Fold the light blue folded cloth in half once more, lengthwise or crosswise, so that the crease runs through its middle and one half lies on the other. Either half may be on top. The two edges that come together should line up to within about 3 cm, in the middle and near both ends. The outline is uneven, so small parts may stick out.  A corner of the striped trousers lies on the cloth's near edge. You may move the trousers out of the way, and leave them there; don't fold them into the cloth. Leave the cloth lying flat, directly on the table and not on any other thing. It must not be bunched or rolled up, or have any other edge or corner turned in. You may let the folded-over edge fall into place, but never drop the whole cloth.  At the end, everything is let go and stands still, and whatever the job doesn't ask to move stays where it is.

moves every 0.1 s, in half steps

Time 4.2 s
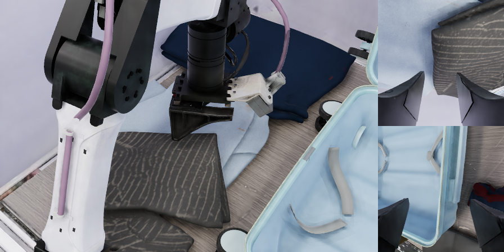C546 R617637292506560579573552455088 L495662399498599486486486402045

hold
hold
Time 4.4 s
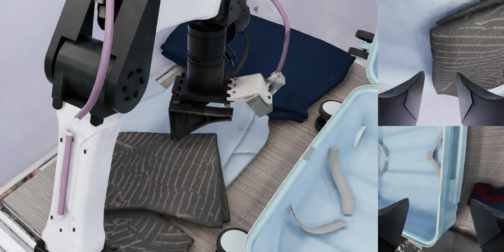C546 R617637292506560579573552455088 L495661399498599485486485402045

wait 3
L502516499
L500532497500502500500
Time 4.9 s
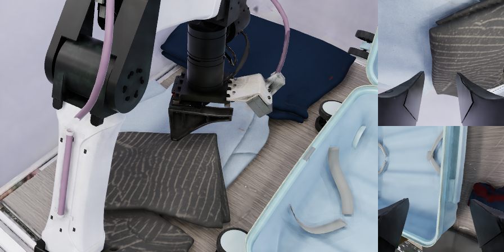C546 R617637292506560579573552455088 L495662399498599485486485402045

L500542497
L499552496
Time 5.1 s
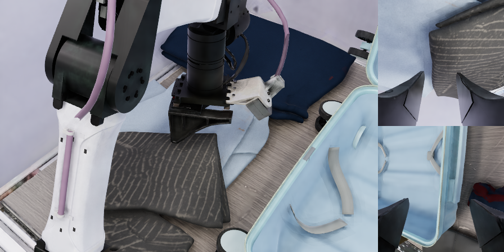C546 R617637292506560579573552455088 L495664398497599485485485402045

L500552497
L503550500
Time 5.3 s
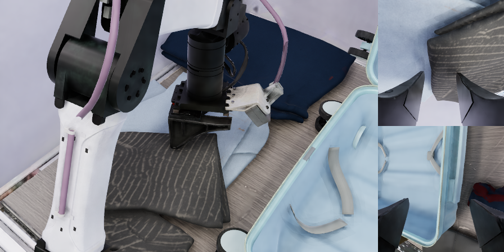C546 R617637292506560579573552455088 L495667398497599484485484402045

L504538502502500499460
L504528502502500499460
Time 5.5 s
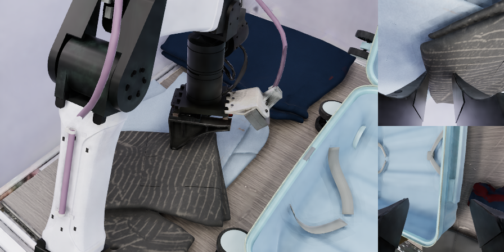C546 R617637292506560579573552455088 L494668398496599485485484402021

L504524502503500497469
L505524496500500497492
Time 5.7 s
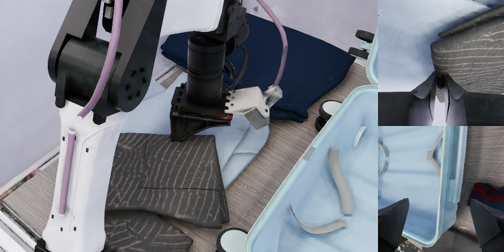C546 R617637292506560579573552455088 L494668399496599486485485402010

L505524496500500497492
L505522493499500498492
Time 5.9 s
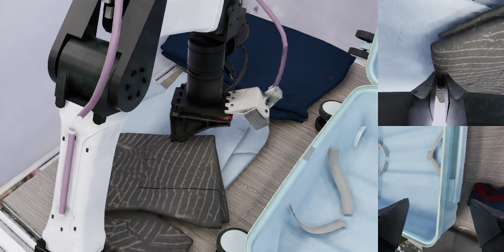C546 R617637292506560579573552455088 L494668399496599486485485402009

L497486484503504497492
L491452474507510496492
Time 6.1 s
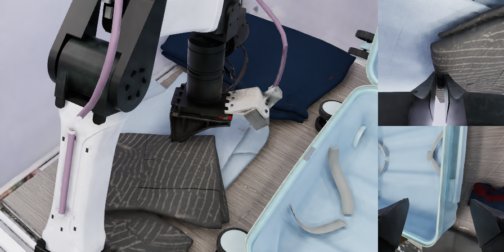C546 R617637292506560579573552455088 L494668399496599486484486402009

L481424459513516494492
L473400444518522493492
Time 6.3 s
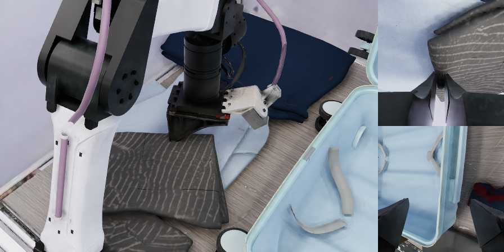C546 R617637292506560579573552455088 L493664397498599489482489402009

L463404429522526495492
L457422416520530496492
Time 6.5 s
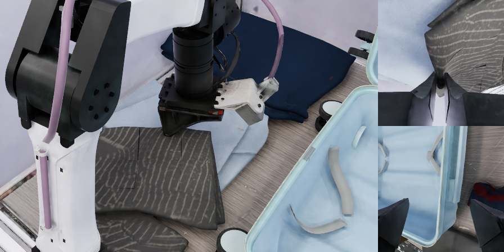C546 R617637292506560579573552455088 L491656392502600495477496403009

L457450419518530500492
L455470423520532499492
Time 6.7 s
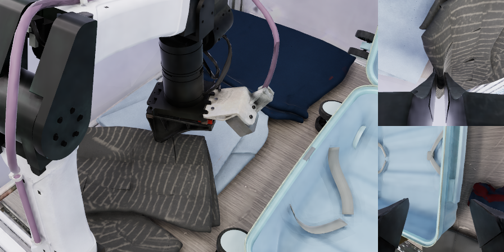C546 R617637292506560579573552455088 L488652385503600499470500404009

L453482427524532498492
L458490433524530498492
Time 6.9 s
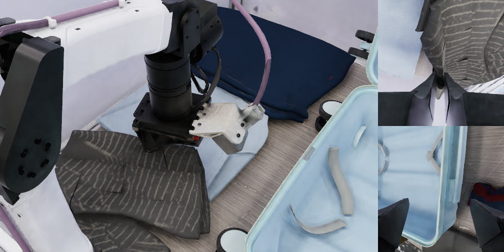C546 R617637292506560579573552455088 L484652379504600503464504407009

L464496436528530492492
L470508437529530491492
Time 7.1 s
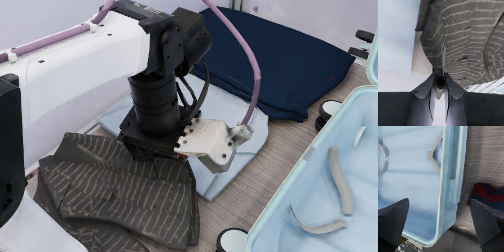C546 R617637292506560579573552455088 L481651373506599509458511410009

L475514443523526490492
L478524443525528489492
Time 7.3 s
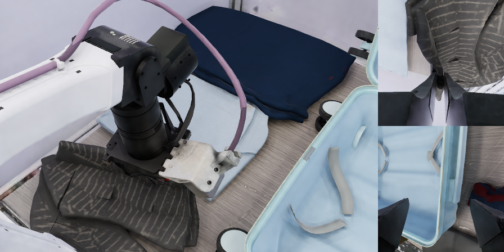C546 R617637292506560579573552455088 L478652368510598515453518413009

L480534443526530488492
L484536453520524493492
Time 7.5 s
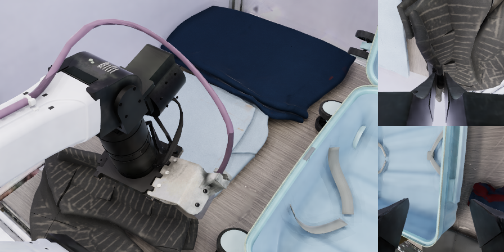C546 R617637292506560579573552455088 L477654364515596521449526418009

L487542461516522494492
L494550471512518495492
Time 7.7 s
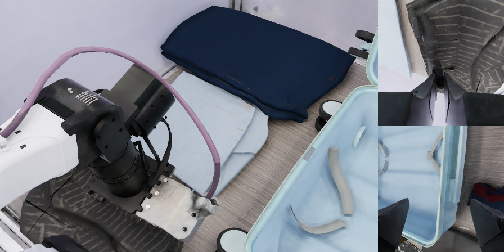C546 R617637292506560579573552455088 L476657361518595525445531422009

L493550477507512496492
L502546490509508495492
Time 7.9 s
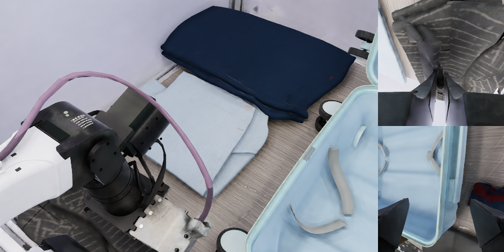C546 R617637292506561579573552455088 L474661359519595525443532424009

L511536504508506494492
L511534507505504496492
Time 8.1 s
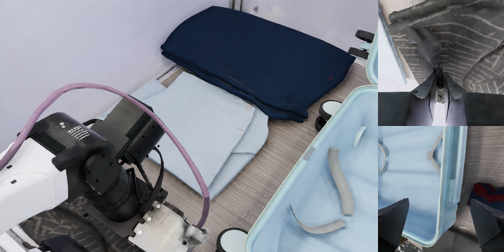C546 R617637292506561579573552455088 L474664358520594526443533425009

L516528513505502496492
L521522519505502496492
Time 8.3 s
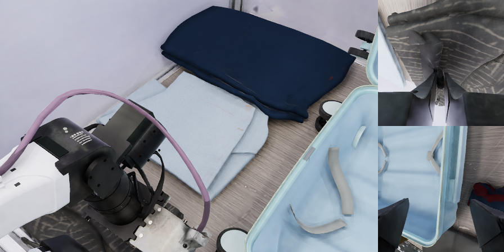C546 R617637292506561579573552455088 L475665359520594526443533425009

L521520519
L523514520503502495492
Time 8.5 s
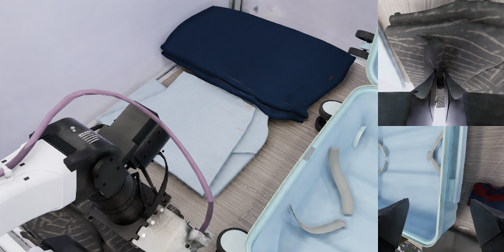C546 R617637292506561579573552455088 L475667360518595526442531425009

L527508522505504493492
L529504522506504492492
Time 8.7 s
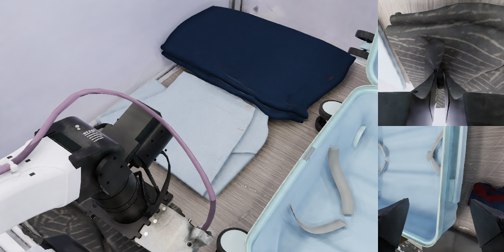C546 R617637292506561579573552455088 L475667361517595526442531425009

L532504522505504490492
L531502521505504490492
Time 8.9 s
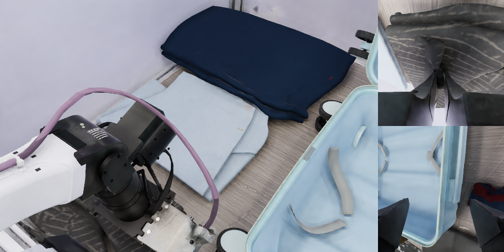C546 R617637292506561579573552455088 L476668362517595527442531425009

L529502515504504489492
L528500511504504489492
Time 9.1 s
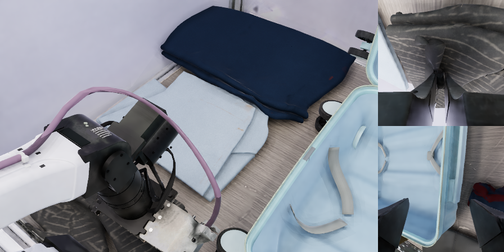C546 R617637292506561579573552455088 L476668363517595527442532425009

L525498508502504490492
L525498505502506490492
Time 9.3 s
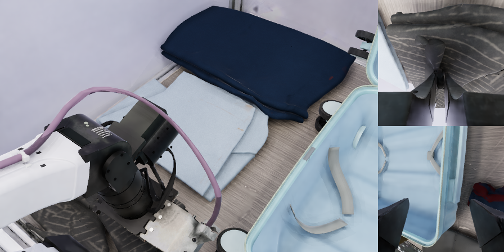C546 R617637292506561579573552455088 L476668363517595527442532425009

L524498506502504490492
L522498505502504490492
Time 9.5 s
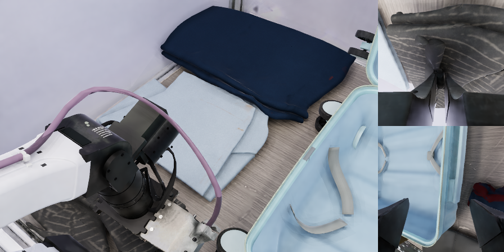C546 R617637292506561579573552455088 L477668363517595528442532425009

L522498505502504490492
L520500502501504492492
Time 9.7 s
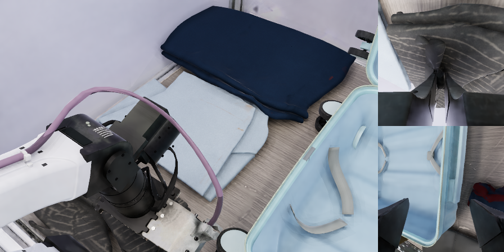C546 R617637292506561579573552455088 L478668364518594528442534426009

L514500498499502493492
L509502498498502494492
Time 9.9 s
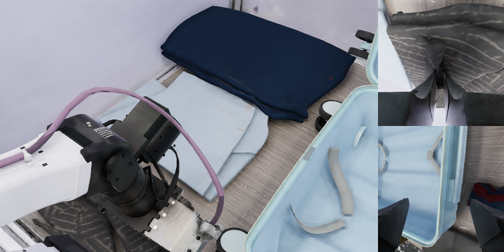C546 R617637292506561579573552455088 L479667364520594529442535427009

L505502496
L502502496
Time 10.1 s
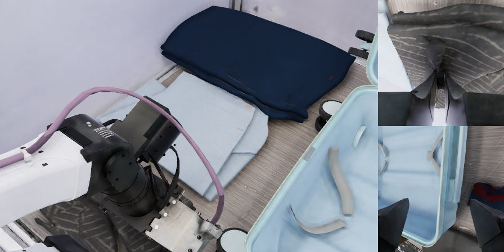C546 R617637292506561579573552455088 L480667364521593528442536427009

L499504496
L496504495
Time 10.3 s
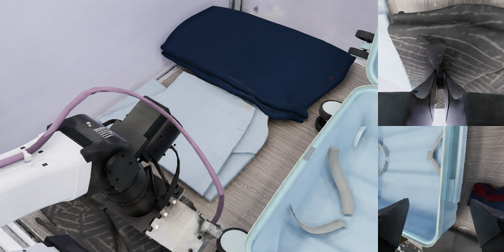C546 R617637292506561579573552455088 L480667364522593528442536427009

L496502495
L496504495
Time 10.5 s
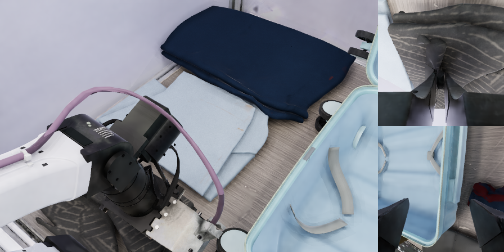C546 R617637292506561579573552455088 L480667364522593528442536427009

L496504495
L496504495
L496504495
L496502495
L496504495
L496504495498500501514
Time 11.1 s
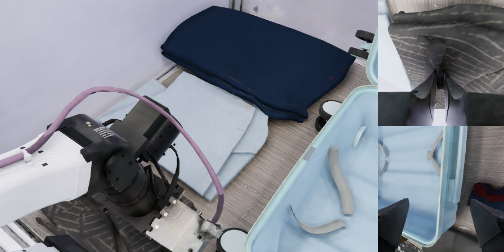C546 R617637292506561579573552455088 L480667364522593528442536427010

L496504495498500501510
L496504495498500501508
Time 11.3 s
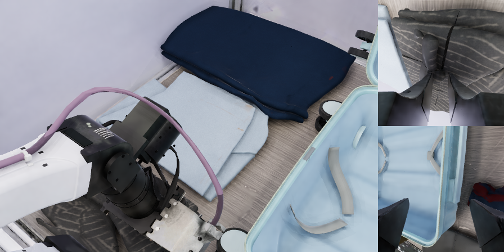C546 R617637292506561579573552455088 L481668363524594526442535427019

L490500503502498506500
L488498505504496507500
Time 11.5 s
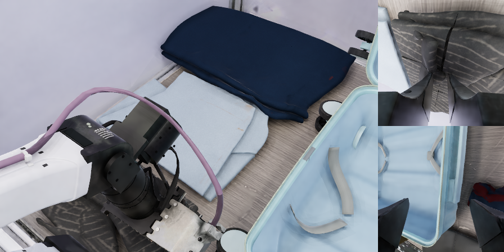C546 R617637292506561579573552455088 L481668363524594525442535427019

L490498506504496507500
L477482491496496511500
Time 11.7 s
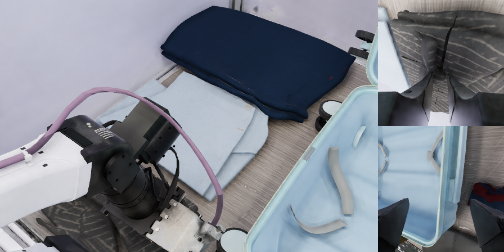C546 R617637292506561579573552455088 L481668363524594525442535427019

L464468476487498516500
L464424476483500520500
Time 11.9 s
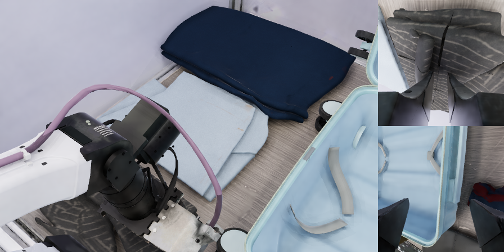C546 R617637292506561579573552455088 L479667361521595522441530425018

L466386482480502523500
L483392520483502520509
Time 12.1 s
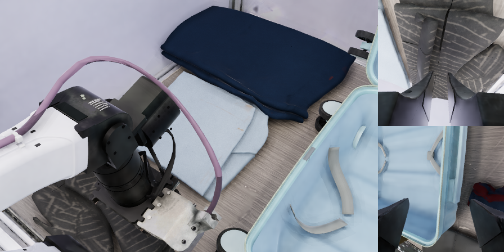C546 R617637292506561579573552455088 L477658361517597518440525424019

L493424548486504517509
L496462556488504513507
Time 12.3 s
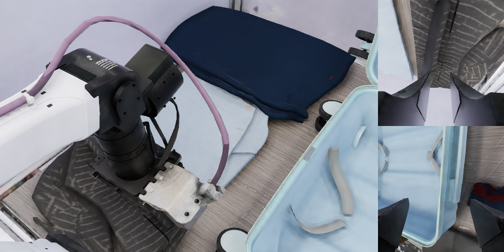C546 R617637292506561579573552455088 L477654365511599513440517422027

L507478570494506508512
L518478582501508502512
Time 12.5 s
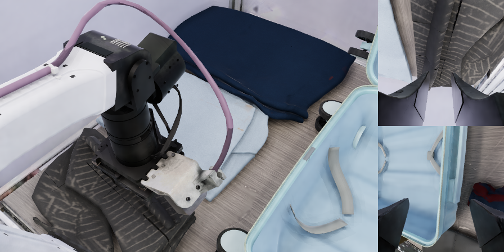C546 R617637292506561579573552455088 L476654368508599508439511422034

L527478596504508499508
L530494603507508496508
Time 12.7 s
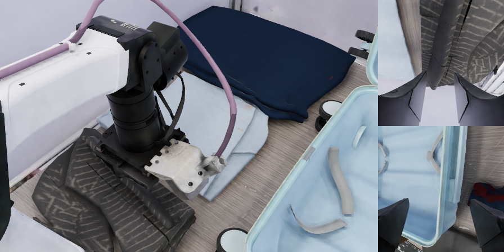C546 R617637292506561579573552455088 L477654374505600505438507422039

L534504605509508495508
L533510600512508492506
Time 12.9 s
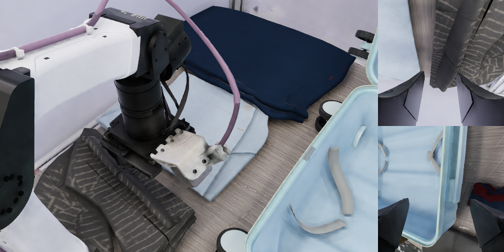C546 R617637292506561579573552455088 L478656380505600504437506422045

L529502580512506492500
L526504567513504491500
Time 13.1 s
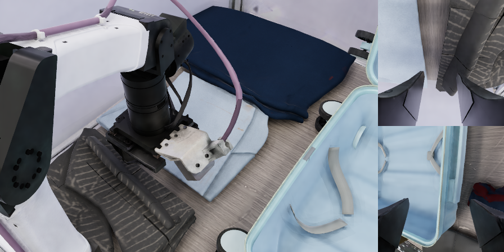C546 R617637292506561579573552455088 L479659384505600503437506423046

L523508554515504490500
L522512550513502491500
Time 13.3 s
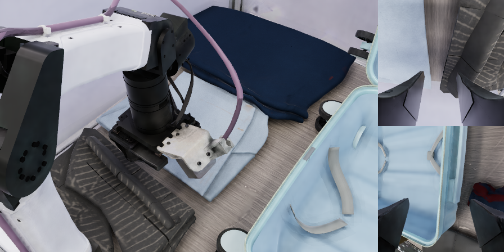C546 R617637292506561579573552455088 L480660386506600505436508423046

L519516544512502492500
L516518534509502495500
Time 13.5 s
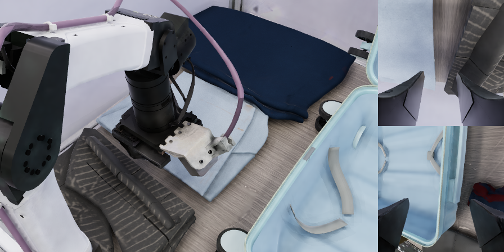C546 R617637292506561579573552455088 L481661389507600507436509424046

L513518528507502496500
L511516525506502495500
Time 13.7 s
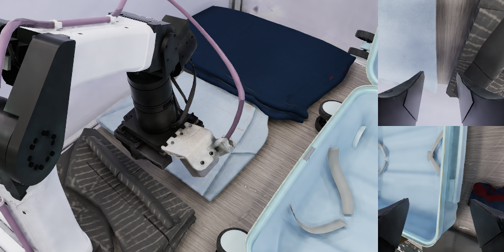C546 R617637292506561579573552455088 L481663390507600507436509424046

L510514523506502495500
L508516522505502496500
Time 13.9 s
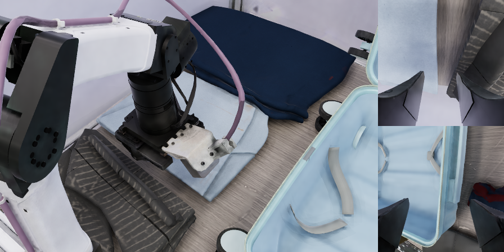C546 R617637292506561579573552455088 L482664390507600506436509424046

L508516522506500498500
L507512520506500498500
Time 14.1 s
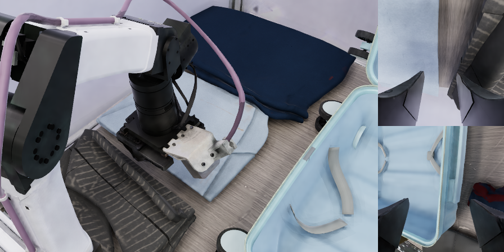C546 R617637292506561579573552455088 L482665391507600506436510424046

L504508517506500498500
L505504515
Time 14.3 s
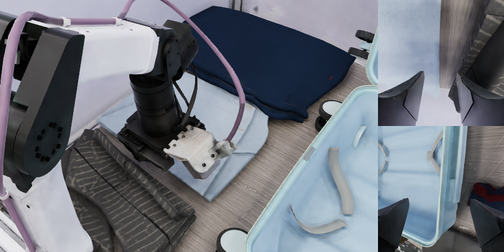C546 R617637292506561579573552455088 L482666391507599507436510424046

L503500513
L502500512
